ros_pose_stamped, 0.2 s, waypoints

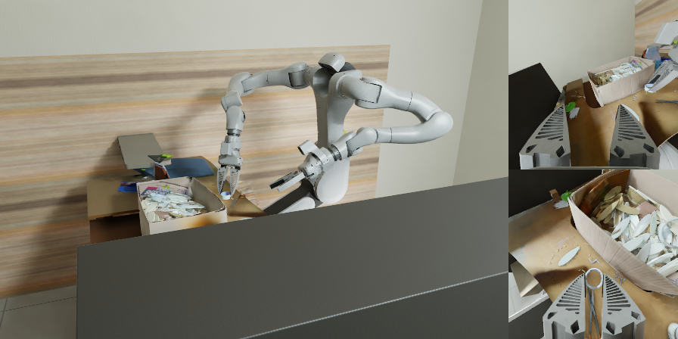R 471 -5 88, 26 37 -89, 82 -57 0, 41. L 352 260 194, 91 -1 -42, -15 -95 -29, 118. Camera 955 1686 830, -32 -88 -34, -94 34 0
right_pose: {position: {x: 0.4710, y: -0.0054, z: 0.0878}, orientation: {x: -0.862, y: -0.450, z: -0.206, w: 0.107}}
right_gripper: {position: 0.0411}
left_pose: {position: {x: 0.3520, y: 0.2595, z: 0.1943}, orientation: {x: -0.831, y: 0.142, z: -0.531, w: 0.085}}
left_gripper: {position: 0.1184}

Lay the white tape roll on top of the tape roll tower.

right_pose: {position: {x: 0.5048, y: -0.0597, z: 0.0872}, orientation: {x: -0.899, y: -0.375, z: -0.210, w: 0.087}}
right_gripper: {position: 0.0372}
